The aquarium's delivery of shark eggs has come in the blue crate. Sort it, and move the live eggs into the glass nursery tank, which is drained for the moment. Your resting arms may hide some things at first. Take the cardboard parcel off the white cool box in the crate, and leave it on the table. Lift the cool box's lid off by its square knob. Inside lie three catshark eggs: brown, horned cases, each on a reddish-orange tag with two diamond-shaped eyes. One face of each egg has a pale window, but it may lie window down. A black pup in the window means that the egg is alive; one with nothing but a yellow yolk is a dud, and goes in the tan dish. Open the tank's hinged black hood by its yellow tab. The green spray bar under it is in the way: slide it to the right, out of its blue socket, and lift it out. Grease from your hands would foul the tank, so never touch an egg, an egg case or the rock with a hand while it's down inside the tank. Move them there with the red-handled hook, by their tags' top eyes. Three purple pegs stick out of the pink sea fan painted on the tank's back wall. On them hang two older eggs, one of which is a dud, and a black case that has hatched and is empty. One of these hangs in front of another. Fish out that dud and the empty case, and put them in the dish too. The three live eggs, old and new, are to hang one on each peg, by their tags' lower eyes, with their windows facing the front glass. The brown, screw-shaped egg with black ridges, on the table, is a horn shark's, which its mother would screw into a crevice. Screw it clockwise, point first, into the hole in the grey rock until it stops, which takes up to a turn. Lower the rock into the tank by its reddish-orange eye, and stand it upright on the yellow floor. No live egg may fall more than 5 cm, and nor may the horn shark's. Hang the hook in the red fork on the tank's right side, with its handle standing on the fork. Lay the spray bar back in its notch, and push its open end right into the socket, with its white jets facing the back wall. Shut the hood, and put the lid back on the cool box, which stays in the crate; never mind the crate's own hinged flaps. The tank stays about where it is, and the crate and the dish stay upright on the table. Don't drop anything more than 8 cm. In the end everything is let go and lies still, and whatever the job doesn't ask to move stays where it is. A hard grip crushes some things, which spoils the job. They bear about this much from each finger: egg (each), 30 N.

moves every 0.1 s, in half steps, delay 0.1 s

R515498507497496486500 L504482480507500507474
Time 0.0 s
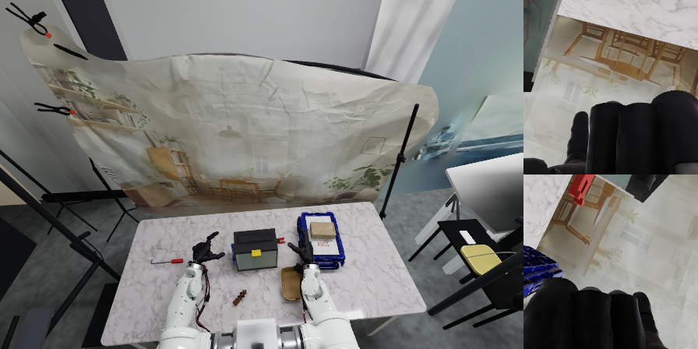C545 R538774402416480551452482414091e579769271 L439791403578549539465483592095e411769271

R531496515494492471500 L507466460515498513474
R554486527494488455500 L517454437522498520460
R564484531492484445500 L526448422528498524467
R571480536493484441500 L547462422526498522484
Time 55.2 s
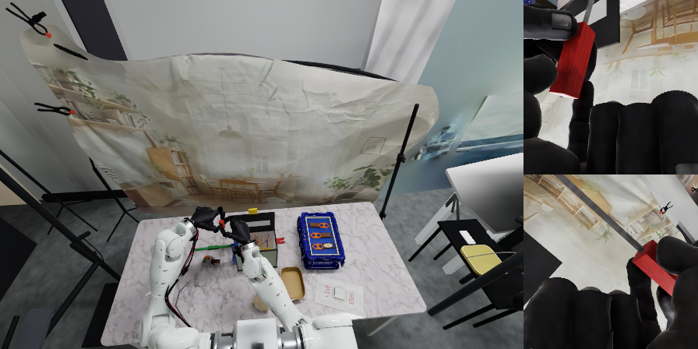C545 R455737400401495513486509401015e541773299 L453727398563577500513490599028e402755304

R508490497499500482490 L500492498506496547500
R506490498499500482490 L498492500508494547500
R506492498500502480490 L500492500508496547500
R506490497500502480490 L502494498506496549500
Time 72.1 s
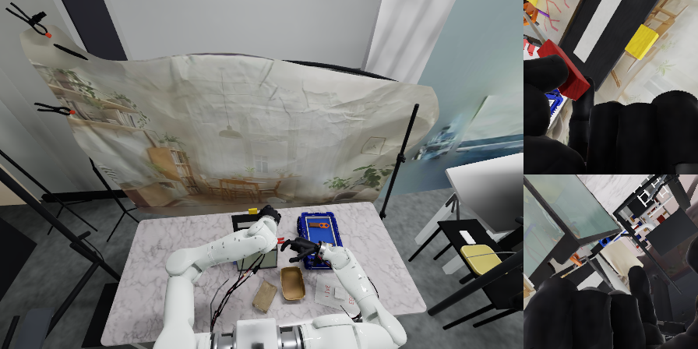C545 R529765378419518443557496418045e607749297 L506739401484599504511498599015e428718344

L501582512496486502490e514514499
L499540512500492500490e504500500
Re494508498 L498512506
Re494508498
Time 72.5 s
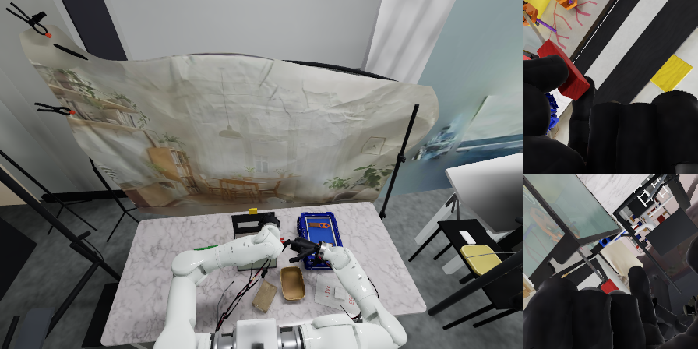C545 R530765378420518443557496418045e607749297 L507752402482598501501499600015e431721343

hold
hold
hold
hold
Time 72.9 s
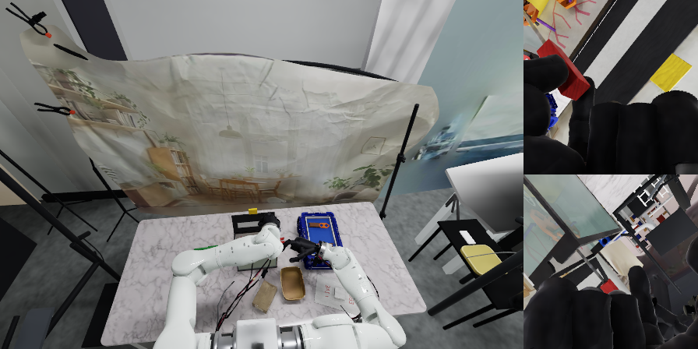C545 R530765378419518443557496418045e607749297 L507752402482598501501499600015e431721343

hold
hold
hold
L499500512
L498500526
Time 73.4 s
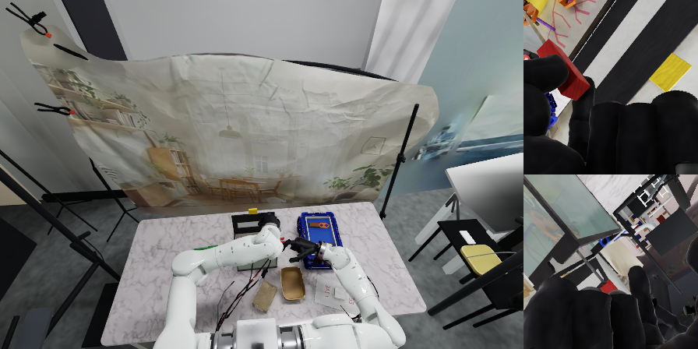C545 R529765378419518443557496418045e606749297 L507752403483598502501498600015e431721343

L495502532
L497502532
L498508524
L499516516
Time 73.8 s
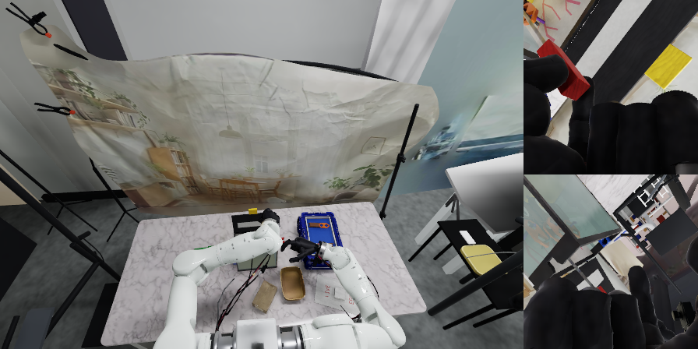C545 R529765378419518443557496418045e606749297 L506752409483598502501498600015e432721343

L498524506
L498528498e494502500
L499526484e490500499
L496520476
